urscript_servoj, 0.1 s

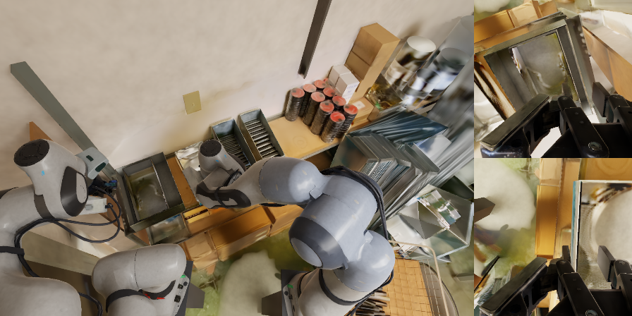R joints 44 10 4 -131 -4 144 107, 362 128 133, 6 4 -100, 82 57 7, 36. L joints 15 -65 21 -158 17 103 11, 214 459 341, 15 3 -99, -21 98 0, 30. Camera -84 13 1117, 53 2 -85, 8 -100 2
servoj([0.7739, 0.1666, 0.0705, -2.2893, -0.0700, 2.5195, 1.8672]) # right
rq_move(152) # right
servoj([0.2542, -1.1370, 0.3747, -2.7629, 0.3036, 1.8062, 0.1908]) # left
rq_move(169) # left

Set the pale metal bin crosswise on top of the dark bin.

servoj([0.7718, 0.2512, 0.0640, -2.2972, -0.0883, 2.6110, 1.8772]) # right
rq_move(151) # right
rq_move(168) # left
